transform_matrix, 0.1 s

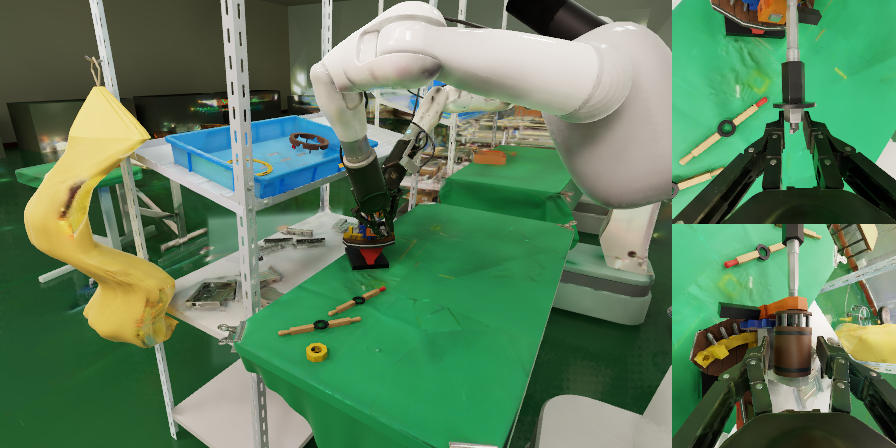R 469 -7 178, 16 71 -68, 61 47 64, 50. L 365 127 176, -8 -47 -88, -75 -55 36, 20. Camera 2 988 551, 47 -81 -35, -86 -51 0
right matrix: -0.776 0.609 0.164 0.469 0.522 0.473 0.710 -0.007 0.355 0.636 -0.685 0.178; gripper: 0.050
left matrix: 0.657 -0.750 -0.079 0.365 -0.688 -0.553 -0.469 0.127 0.308 0.362 -0.880 0.176; gripper: 0.020

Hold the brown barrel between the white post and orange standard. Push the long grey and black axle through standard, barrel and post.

right matrix: -0.776 0.609 0.164 0.469 0.521 0.473 0.710 -0.007 0.355 0.637 -0.685 0.178; gripper: 0.051
left matrix: 0.657 -0.750 -0.079 0.372 -0.688 -0.554 -0.469 0.119 0.308 0.363 -0.880 0.176; gripper: 0.007
